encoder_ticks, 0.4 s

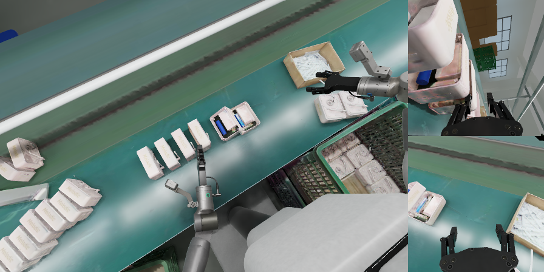R joints -28 28 45 -109 6 37 64, 355 -434 202, 73 31 -61, 37 -93 -3, 72. L joints 14 32 46 -97 -106 -23 -23, 371 53 106, 91 -42 -4, -1 -13 99, 30. Camera 218 123 815, 26 -15 -95, -51 -86 0
1735,2371,2559,811,2117,2466,2773,72,2209,2411,2570,944,844,1782,1783,30

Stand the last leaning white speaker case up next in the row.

1735,2371,2559,811,2117,2466,2773,72,2093,2337,2678,844,1099,1718,2176,30
